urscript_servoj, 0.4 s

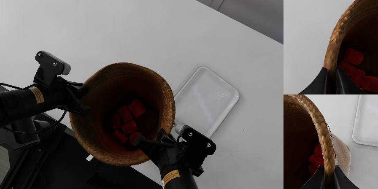R joints 62 69 -65 -14 57 65, 199 -55 282, 47 37 -80, 7 -92 -39, 12. L joints -38 49 -50 8 60 -44, 195 184 267, 56 -22 -80, -5 -97 23, 14. Camera 170 -5 768, 18 10 -98, 52 -86 0
servoj([1.0754, 1.1963, -1.1299, -0.2360, 0.9892, 1.1324]) # right
rq_move(223) # right
servoj([-0.6565, 0.8615, -0.8771, 0.1330, 1.0437, -0.7658]) # left
rq_move(220) # left

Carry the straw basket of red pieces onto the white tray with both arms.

servoj([0.7313, 1.1616, -1.0888, 0.0179, 0.9231, 0.7218]) # right
rq_move(255) # right
servoj([-0.7261, 1.0848, -0.9868, 0.1970, 0.9432, -0.8650]) # left
rq_move(255) # left
